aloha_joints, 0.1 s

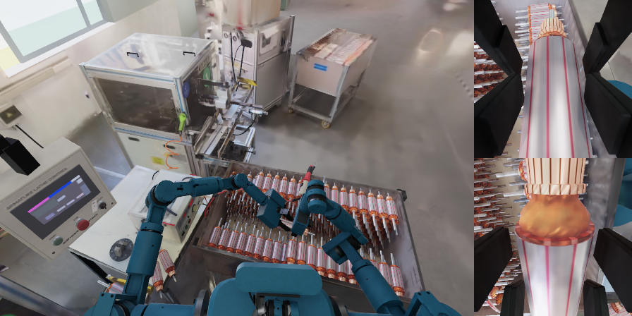R joints 161 -99 45 94 64 -132 13, 419 -154 235, 2 7 -100, -94 33 1, 61. L joints -13 93 34 -65 7 -46 -95, 429 -121 247, -25 -70 -67, -94 34 -1, 46. Camera -116 59 1202, 70 5 -71, 5 -100 -2
[-0.232, 1.617, 0.601, -1.138, 0.125, -0.806, -1.666, 0.64, 2.801, -1.730, 0.786, 1.634, 1.126, -2.305, 0.222, 0.85]

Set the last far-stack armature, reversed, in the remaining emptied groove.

[-0.232, 1.617, 0.601, -1.138, 0.125, -0.806, -1.666, 0.00, 2.801, -1.730, 0.786, 1.634, 1.126, -2.305, 0.222, 0.77]
